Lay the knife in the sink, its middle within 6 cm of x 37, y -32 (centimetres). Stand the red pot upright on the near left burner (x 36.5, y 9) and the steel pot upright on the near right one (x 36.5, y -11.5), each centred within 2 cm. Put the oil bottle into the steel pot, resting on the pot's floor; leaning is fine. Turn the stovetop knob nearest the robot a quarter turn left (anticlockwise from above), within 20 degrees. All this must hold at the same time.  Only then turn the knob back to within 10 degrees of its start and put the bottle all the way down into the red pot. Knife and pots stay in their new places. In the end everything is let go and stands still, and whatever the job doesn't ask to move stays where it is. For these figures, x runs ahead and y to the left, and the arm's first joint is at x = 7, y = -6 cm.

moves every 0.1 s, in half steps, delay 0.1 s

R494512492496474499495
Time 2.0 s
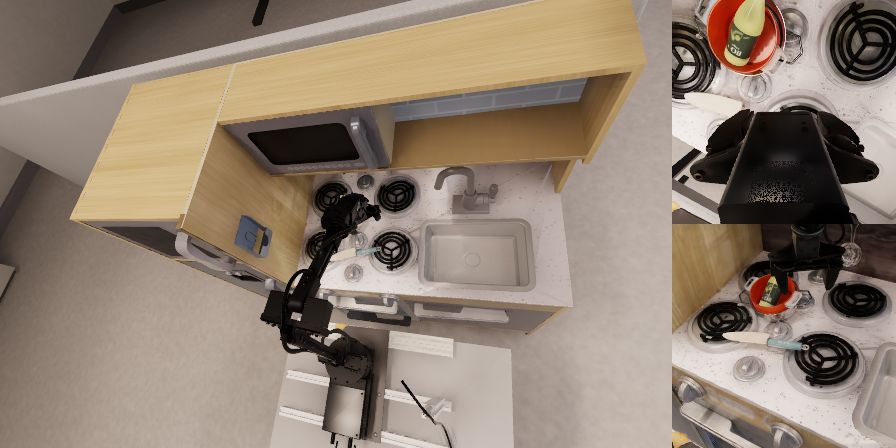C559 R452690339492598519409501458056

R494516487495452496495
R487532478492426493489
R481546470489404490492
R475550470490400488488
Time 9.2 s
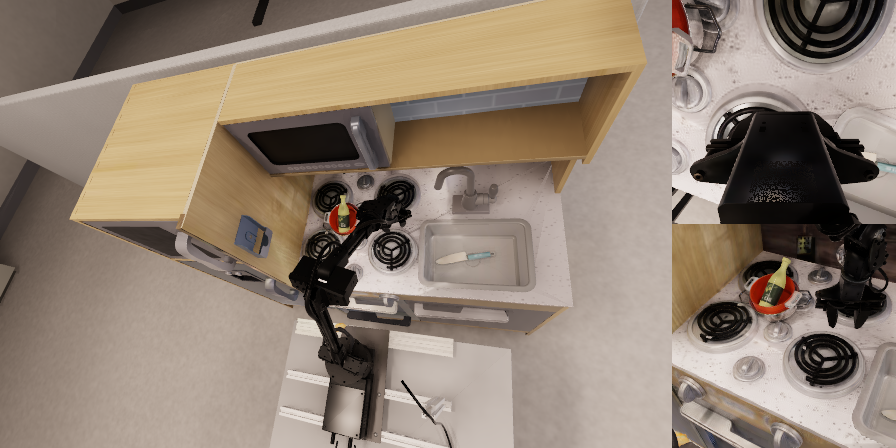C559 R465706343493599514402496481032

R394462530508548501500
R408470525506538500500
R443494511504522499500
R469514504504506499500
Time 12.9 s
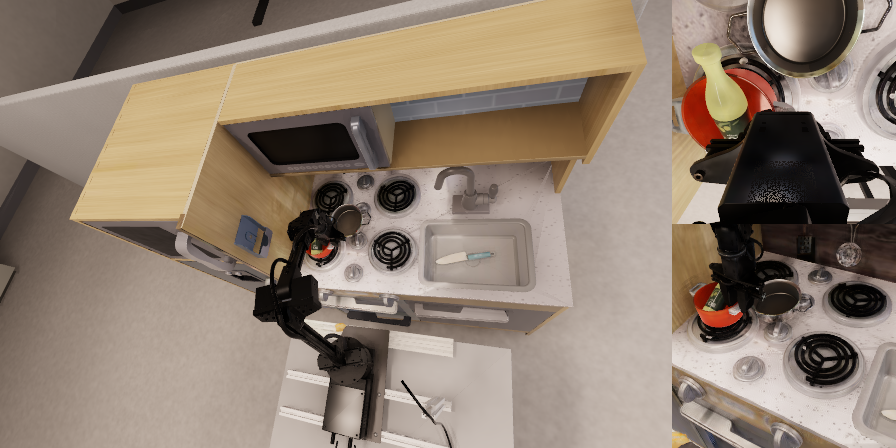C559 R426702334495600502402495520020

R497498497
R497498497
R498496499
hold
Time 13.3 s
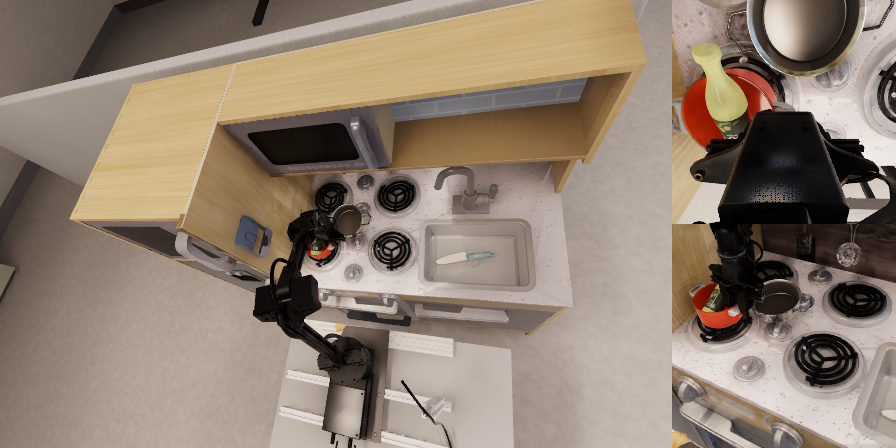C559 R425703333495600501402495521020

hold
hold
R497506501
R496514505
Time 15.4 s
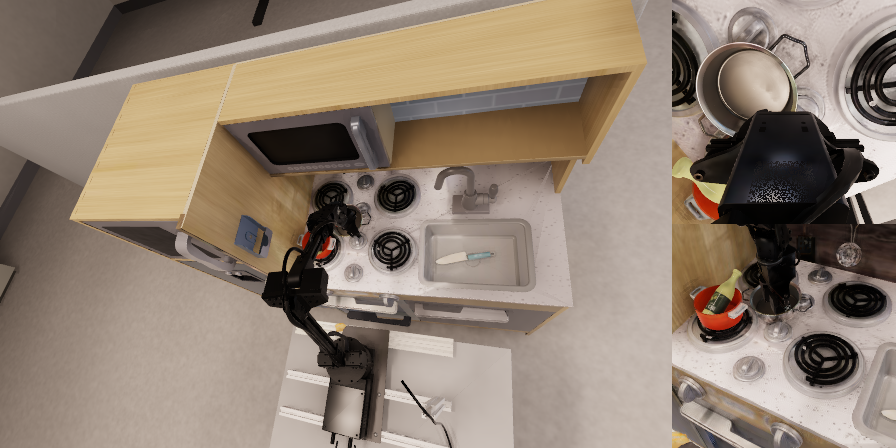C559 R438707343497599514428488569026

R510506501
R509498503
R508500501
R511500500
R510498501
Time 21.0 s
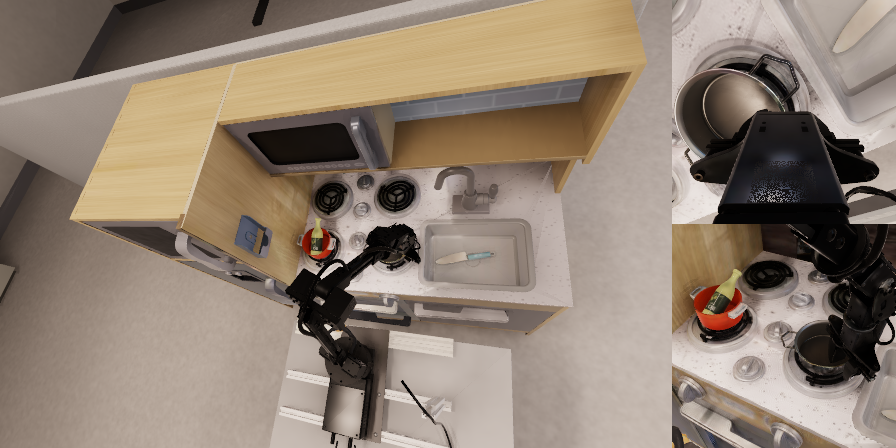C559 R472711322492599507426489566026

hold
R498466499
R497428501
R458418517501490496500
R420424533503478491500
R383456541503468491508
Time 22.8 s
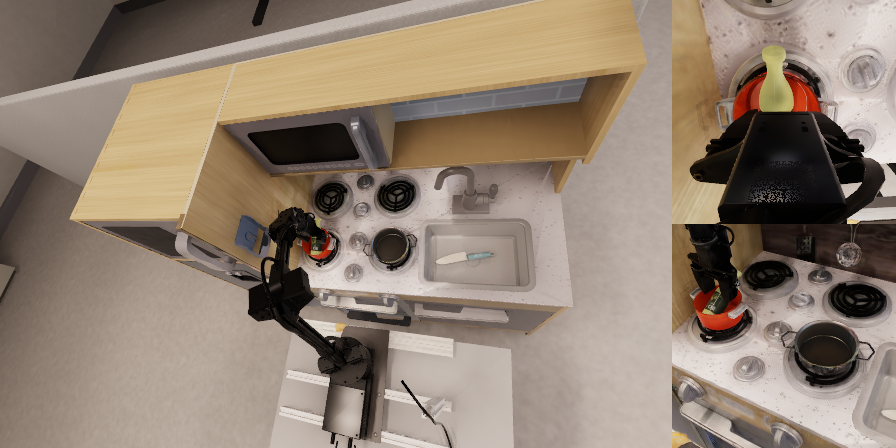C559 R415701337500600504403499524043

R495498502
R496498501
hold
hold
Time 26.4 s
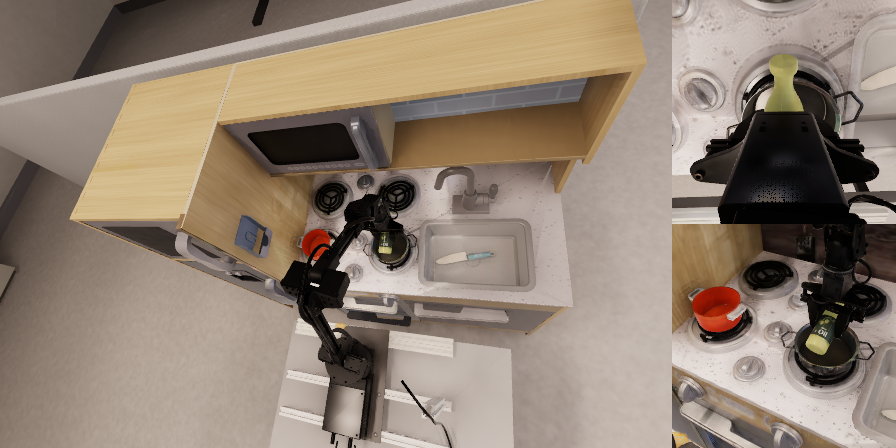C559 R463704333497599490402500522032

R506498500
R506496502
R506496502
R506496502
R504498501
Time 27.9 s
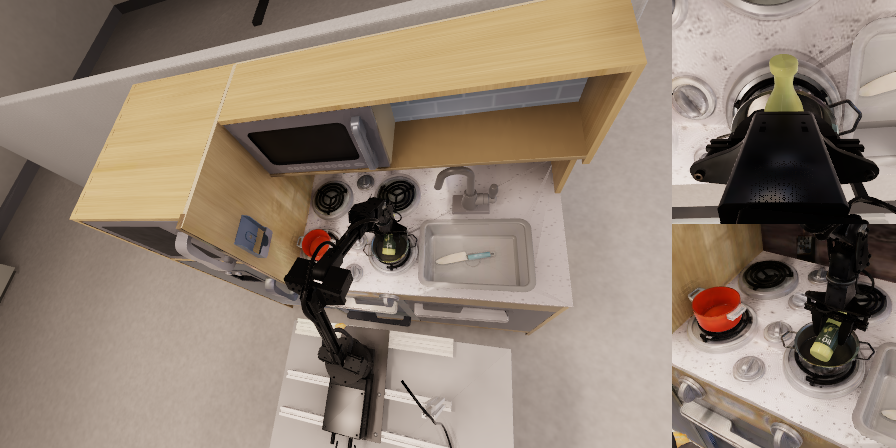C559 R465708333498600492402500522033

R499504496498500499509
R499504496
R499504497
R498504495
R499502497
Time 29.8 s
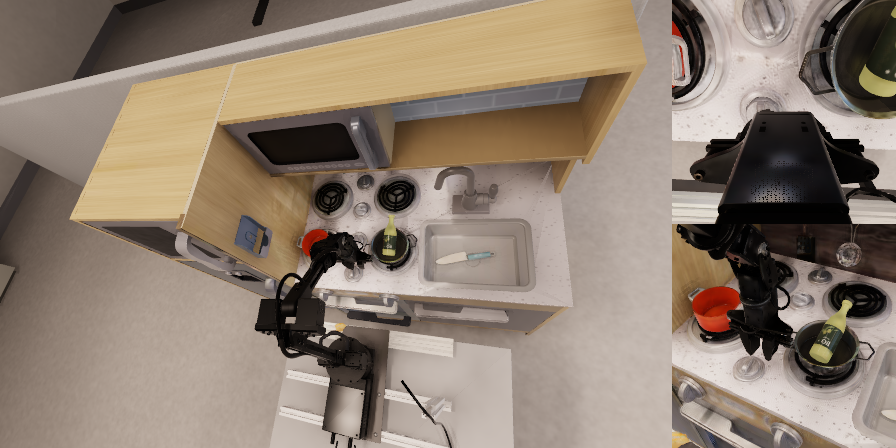C559 R441709317500600498400500509021

R479522493
R492512499
R494504498
R496500499
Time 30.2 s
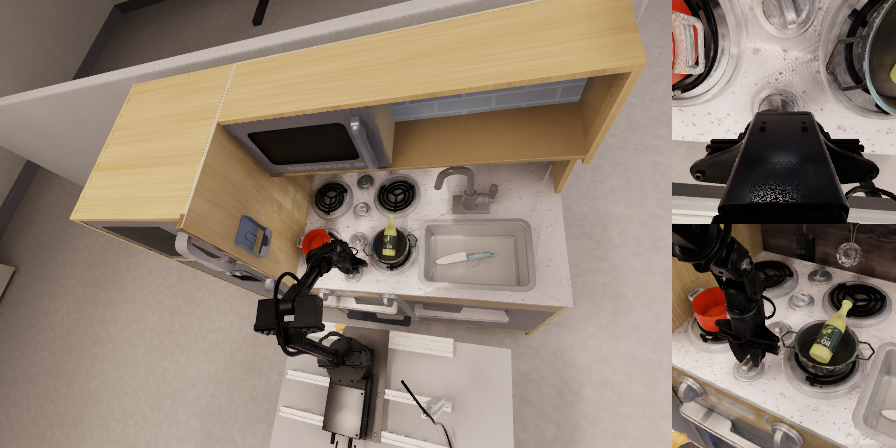C559 R437712316500600501400500507020

R496500499
R496500499
R496500499
hold
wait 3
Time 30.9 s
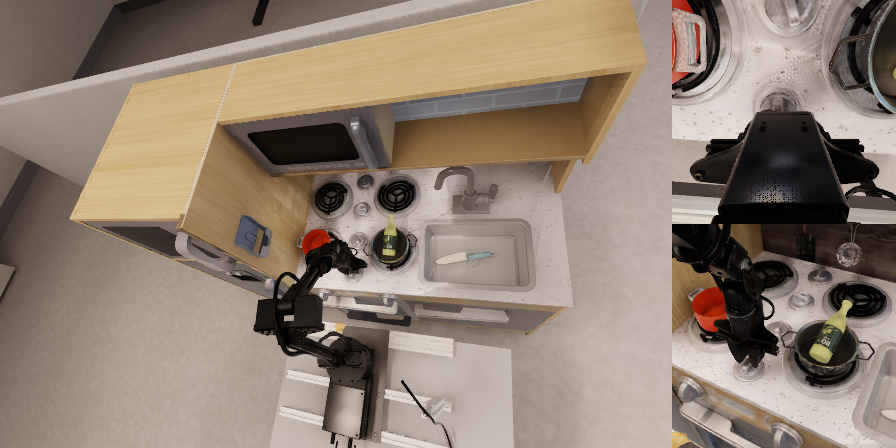C559 R437712316499600501400499507020

hold
R494508500
R489516502
R492518499
R494518498498500499500
R499512497498500499486
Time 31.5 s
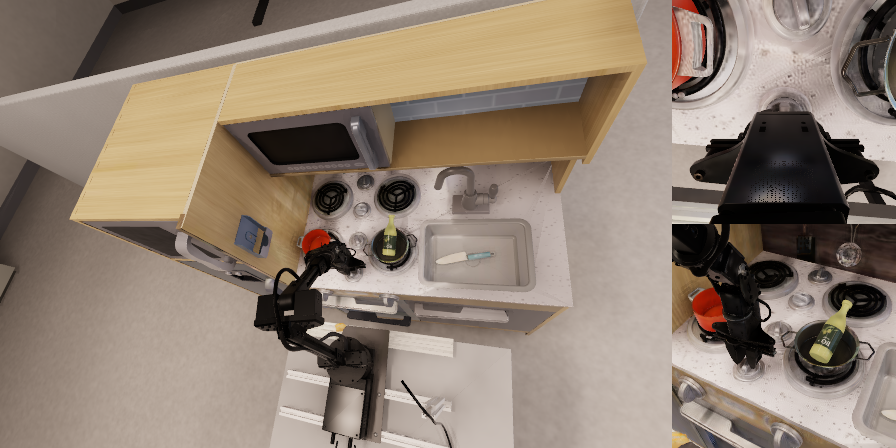C559 R435714316499600501400499506020

R499504497498500499486
R503502499498502499495
hold
hold
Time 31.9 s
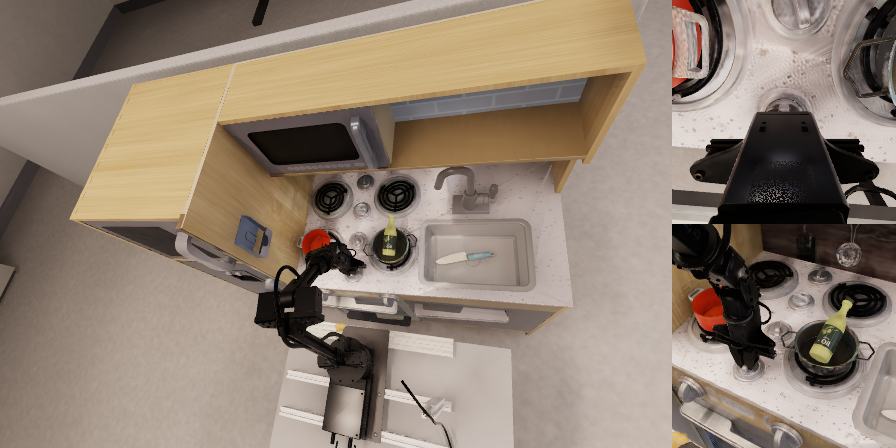C559 R436715316500600501400500506009

hold
R498500499500478500500
R499502497500456500500
R500502500501428498500
R498500499501410498500
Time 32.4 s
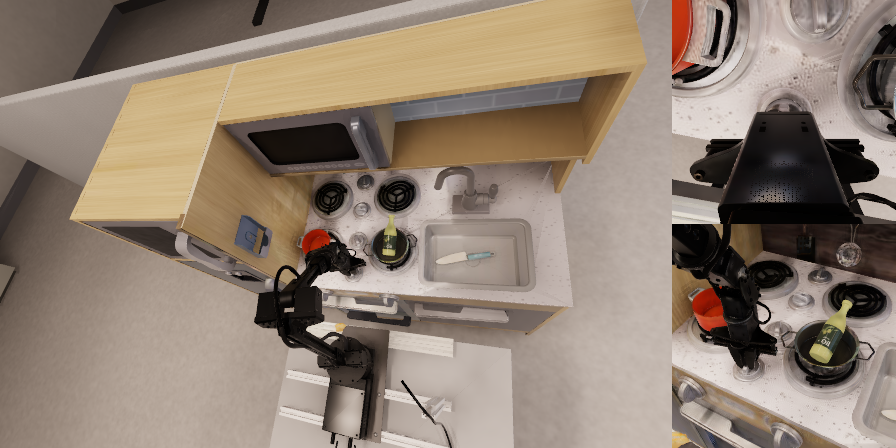C559 R435715316500600501401500483009

R498500499501402498500
R501500498501400498500
R500502500501404498500
R500500500501410498500
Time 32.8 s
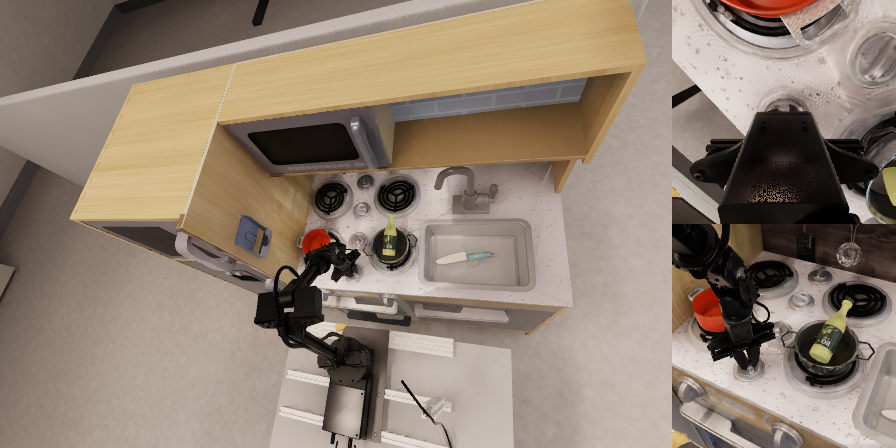C559 R435715316499600501437500422009

R501502498501424498500
R500500500501438498500
R500502500500458500500
R499502502500472500500
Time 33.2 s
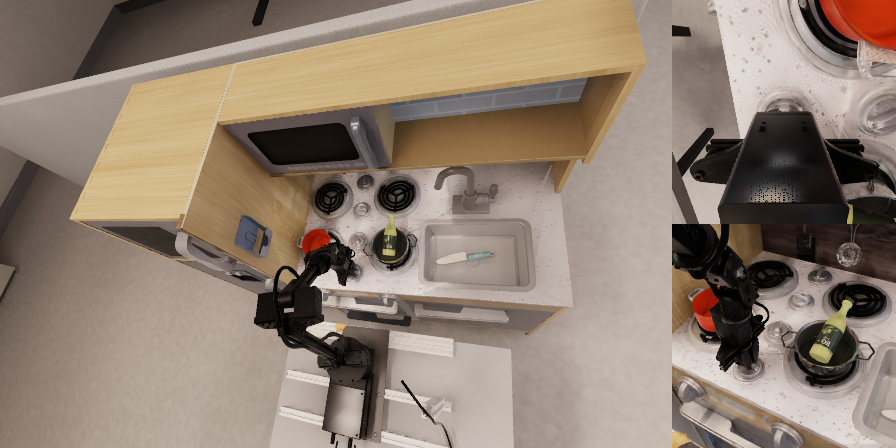C559 R435715316499600500483500402009

R499500502501484498500
R501500503503494499500
hold
hold
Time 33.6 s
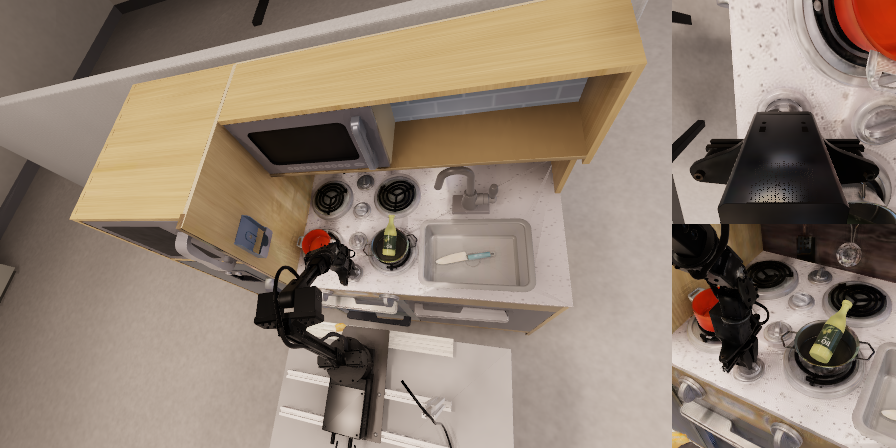C559 R435715316499600500491500400009

R501500503500518500500
R500500500500540500500
R501500503500568500500
R501500503500588500500
R501500503500592500500
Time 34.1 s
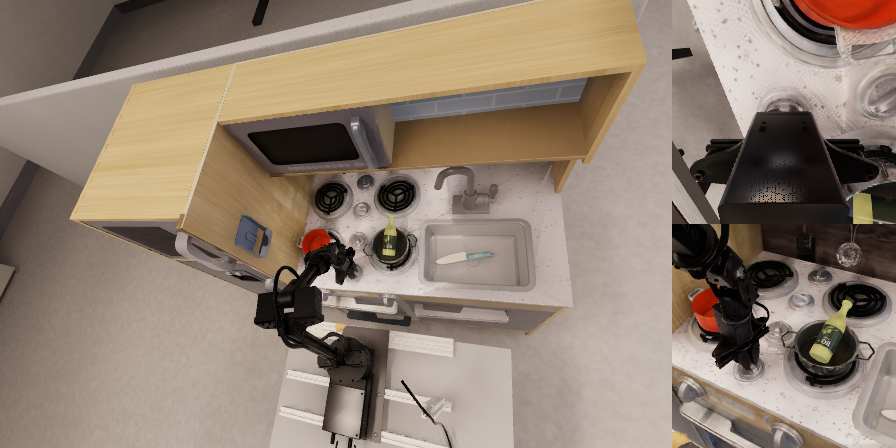C559 R435715316499600501453500412009

R501500503499592502500
R501500503499590502500
R503500503499588502500
R502500501499574502500
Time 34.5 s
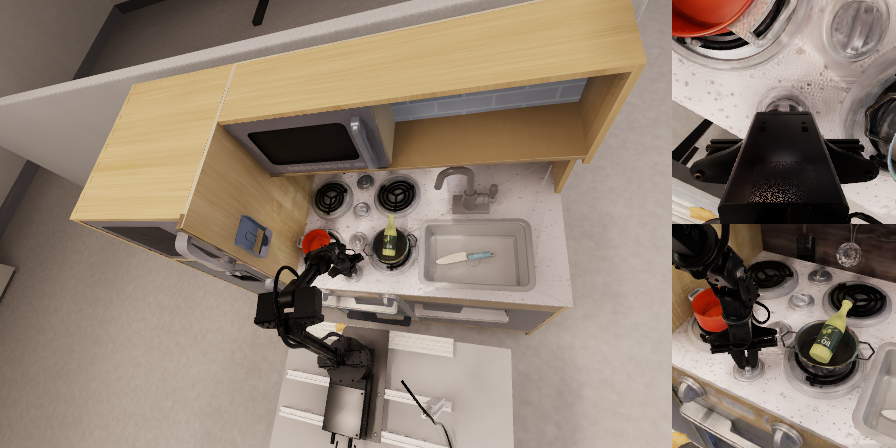C559 R435715316500600501407500463009

R501498503500560500500
R501500503500542500500
R499500502500524500500
R502500501500512500500
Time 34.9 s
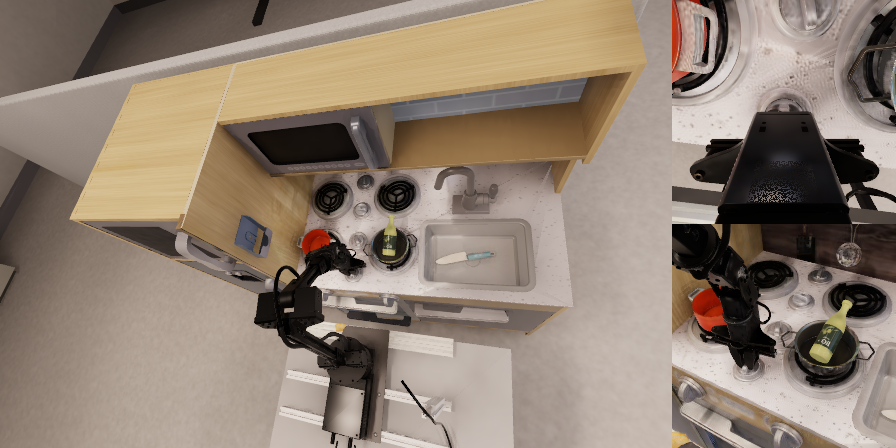C559 R436715316500600501400500502009

hold
hold
hold
R499498502500500500506
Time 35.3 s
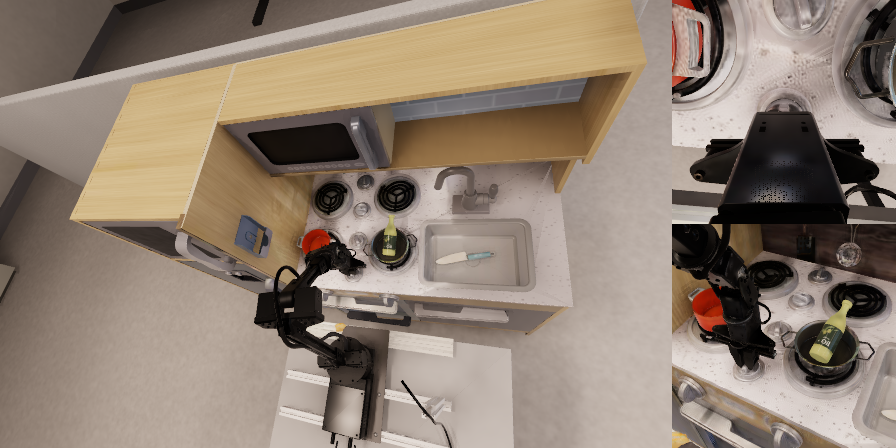C559 R436715316500600501400500505009

R499498502500500500506
R501500503500500500505
hold
hold
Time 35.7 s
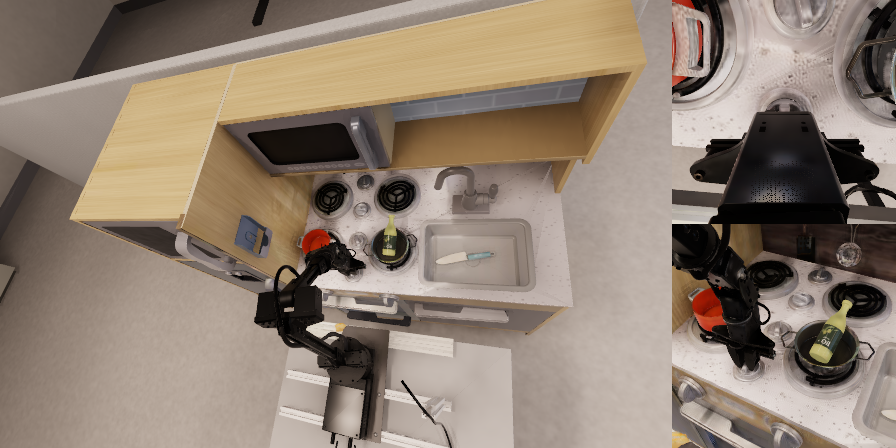C559 R435715316500600501400500505014

hold
R502466505
R505434510
R542420538502506501511
R577426559500512500511
R604450565497518501517
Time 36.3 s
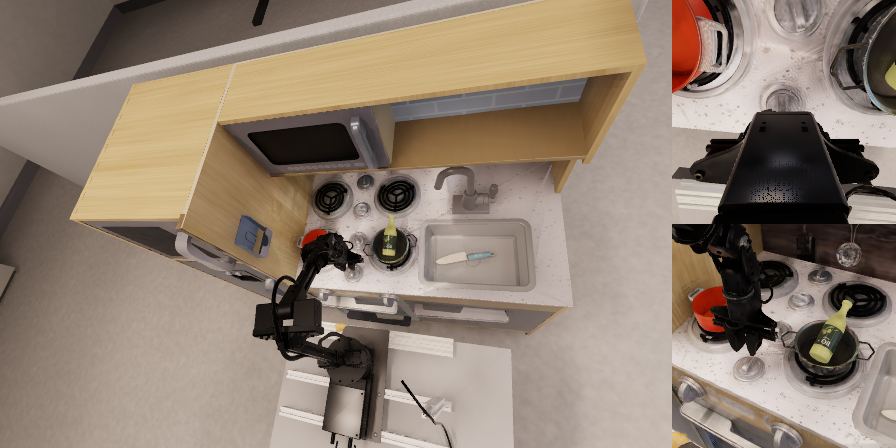C559 R438705319499600496400499505021

R614470566496520501512
R604486554491520501513
R588490544493516502508
R558510523498508499506
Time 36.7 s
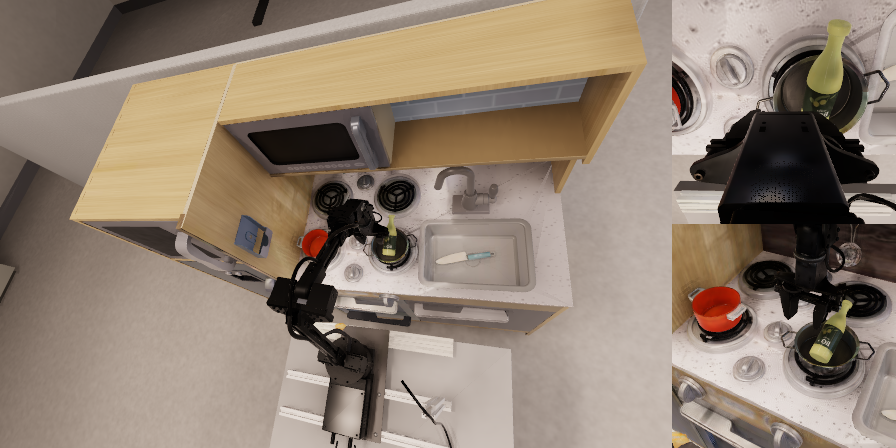C559 R456698331497600492402498518040

R536530506501504498500
R518522498
R510508497
R509500499
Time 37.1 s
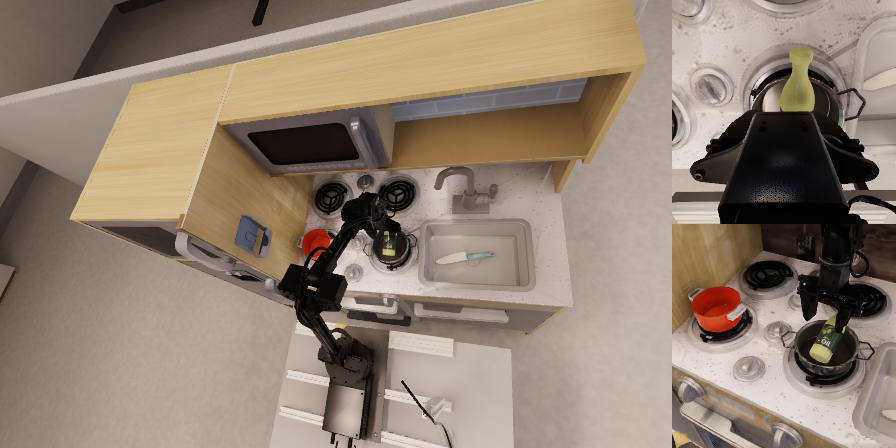C559 R462701333496600491402498521044

R509500499
R506498500
R506498500
R507498498
R504498499
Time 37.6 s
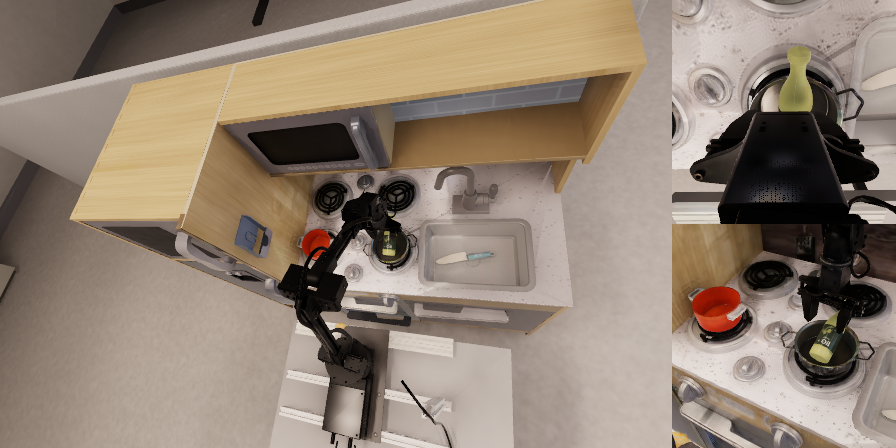C559 R462701333496600491402498521044

hold
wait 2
R508520496
R516538491
R511542487
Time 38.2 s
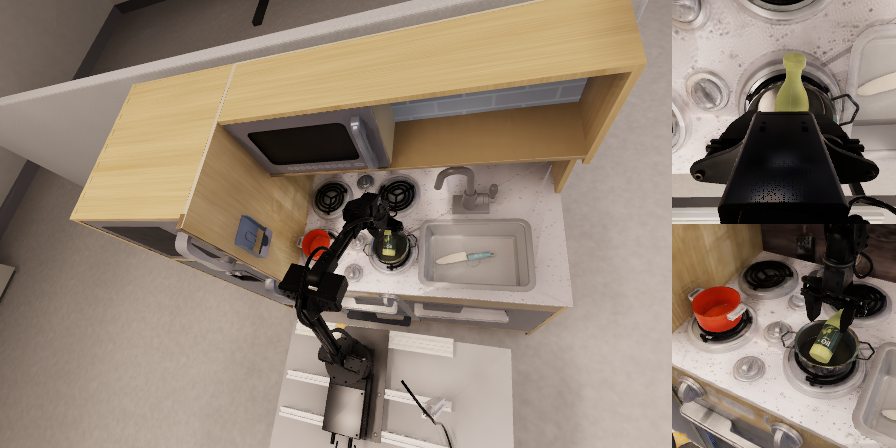C559 R464703334498600494402499520044

R503540486495502502500
R498522493496500501473
R498510495496500501473
R498506495497500501485
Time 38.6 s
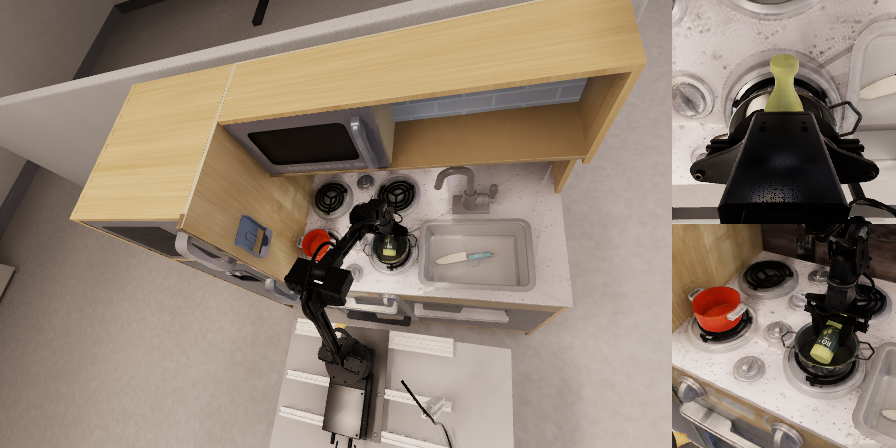C559 R465708333498600493402499520032

R497504497497500501486
R499504497497500501486
R497504497497500501486
R497504497
R499504496
hold
R500470517
R502438535
R463430544510502497490
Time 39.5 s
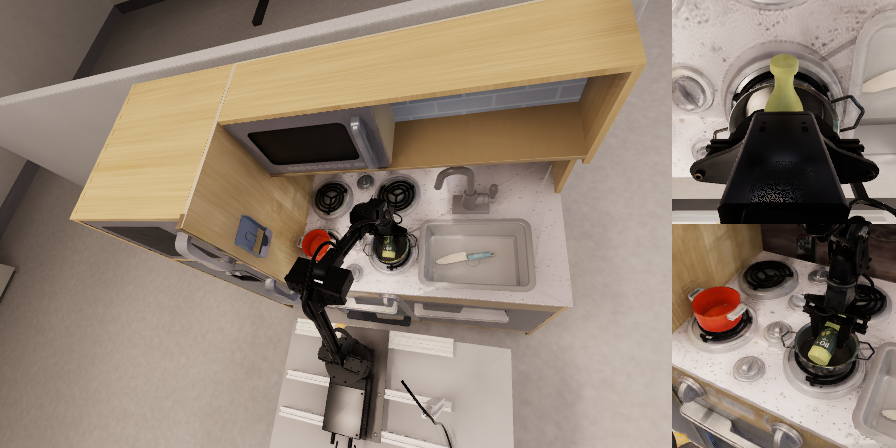C559 R465707332496599488402498520031

R419434541517506495490
R384448527516502497490
R368460519516498497490
R366468514516500497490
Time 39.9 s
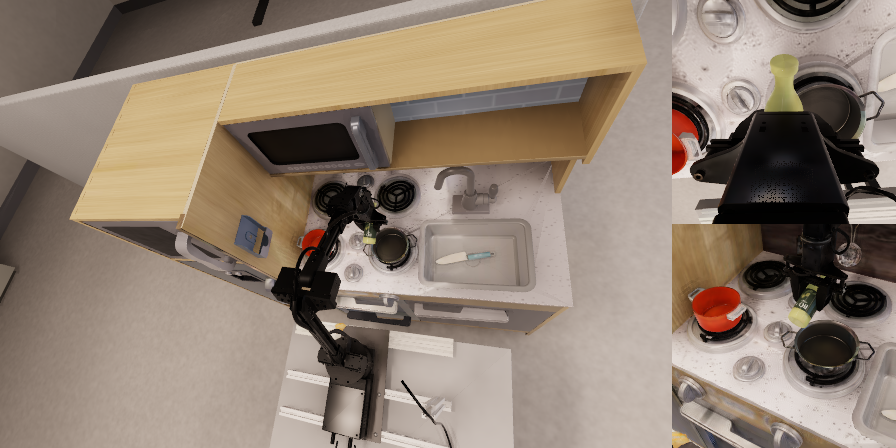C559 R452697339499600496404500527031

R363470508516500497490
R369480504514498497490
R374494502514498497490
R405524494511498498490
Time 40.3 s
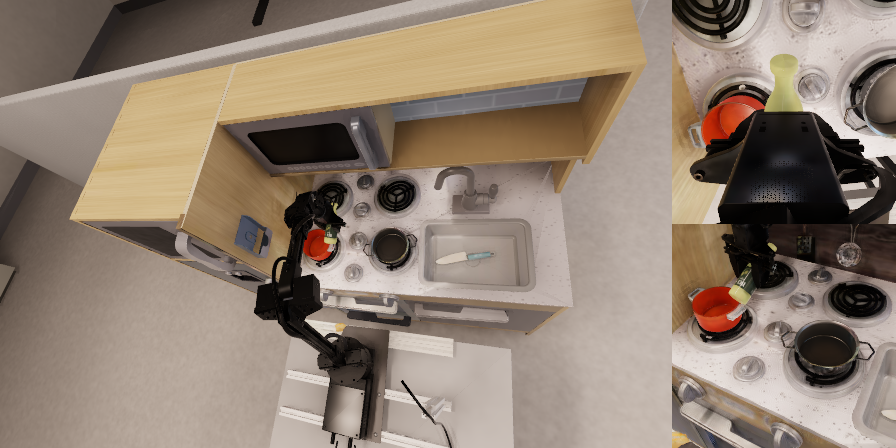C559 R427693341501600505405500531031

R433548485507496498490
R468550482
R485536488
R493514495
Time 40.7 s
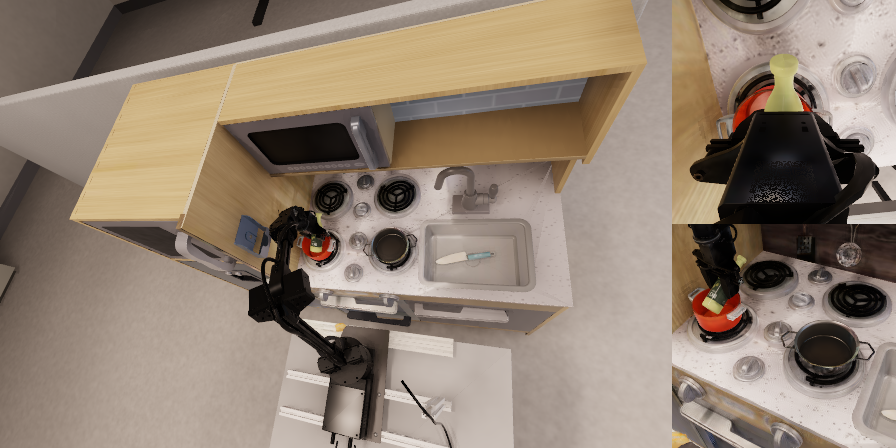C559 R416701339502600509405500530031

R496502499
R496496501
R496496501
R495496502
R495496502
R497498501
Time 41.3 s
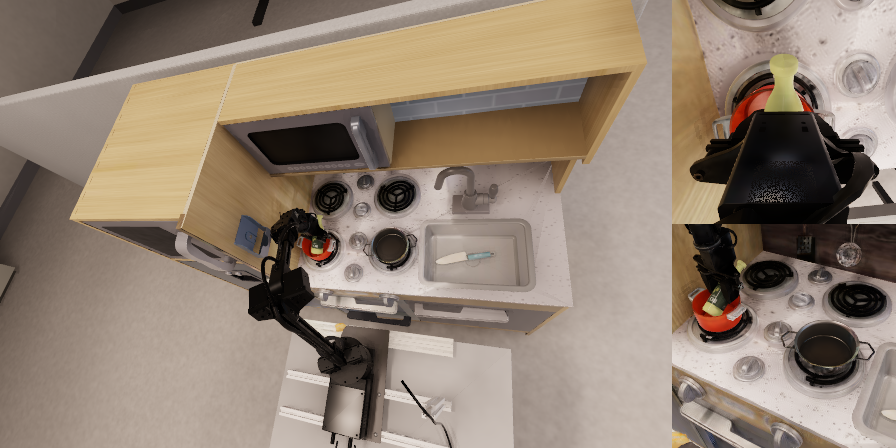C559 R416702338503600509405500530031

hold
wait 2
R491482507504500501490
R482470515504500499490
R487490508
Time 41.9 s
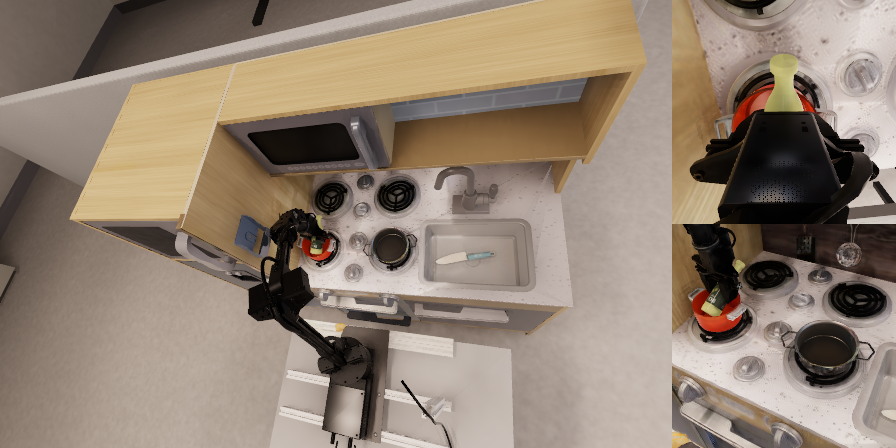C559 R415702338503600509405500530031

R491512501
R499514497
R501504498
R501504496
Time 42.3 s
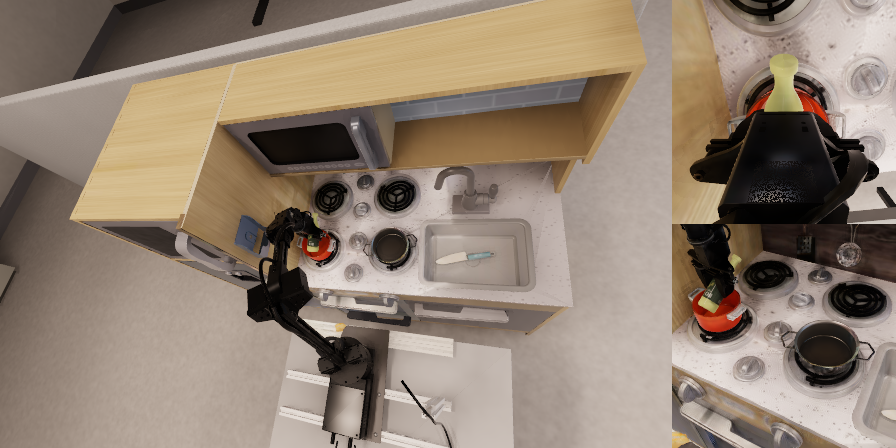C559 R413701340502599512405499530031

R501504498
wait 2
R501516496
R501530492
R501534490
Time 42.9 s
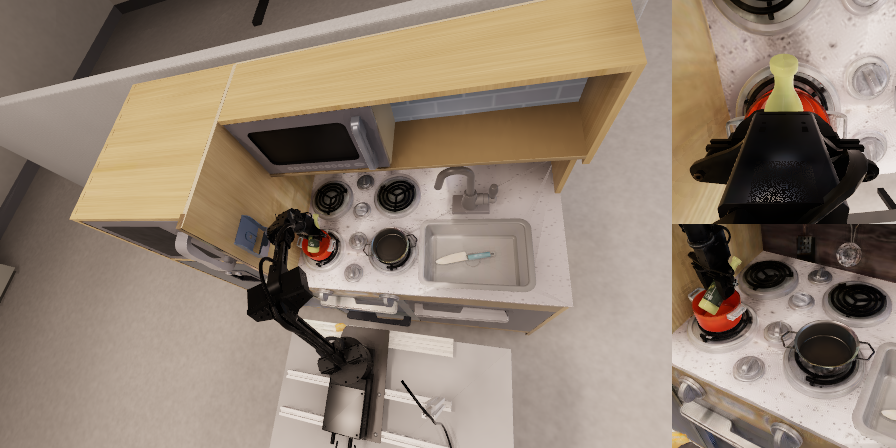C559 R413703339502599512405499530031

R501528492
R499514496500500500514
R501506498500500500513
R501504498500500500509
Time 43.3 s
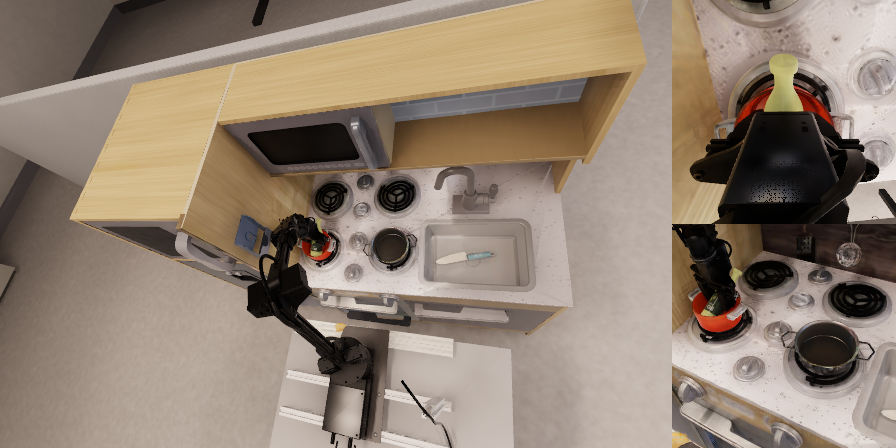C559 R413707338503599512405499530038

hold
hold
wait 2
R499474504
R498450506
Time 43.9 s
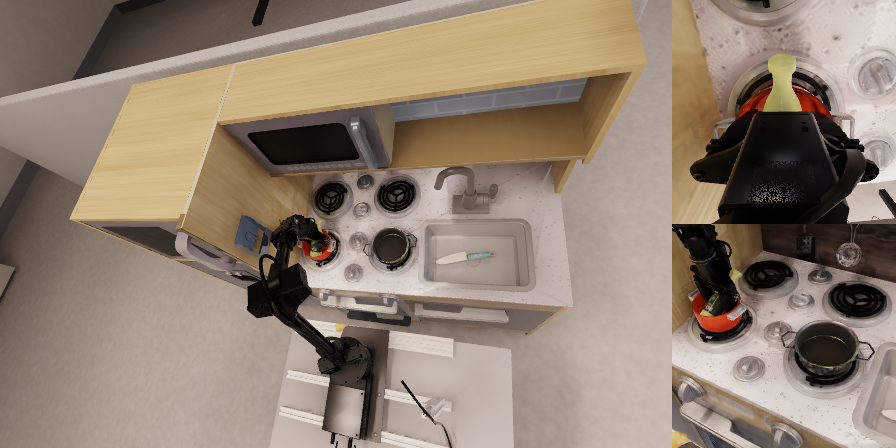C559 R414707338503599511405499530043

R506426506
R513406511
R523416508506498502511
R532434505506500502511
